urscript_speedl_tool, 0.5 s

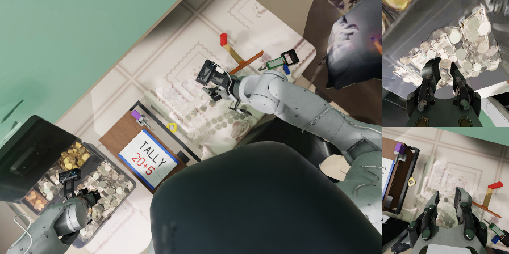R 57 863 283, -63 71 32, 45 0 89, 36. L -365 1013 -91, -7 98 20, 95 0 32, 22. Camera 1054, 0 99 16, 100 0 0

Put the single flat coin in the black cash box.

speedl(in_tool([0.000, 0.000, 0.000, 0.00, 0.00, 0.00]), a=5) # right
rq_move(178) # right
speedl(in_tool([-0.003, 0.000, 0.011, 0.00, 0.00, 0.00]), a=5) # left
rq_move(166) # left
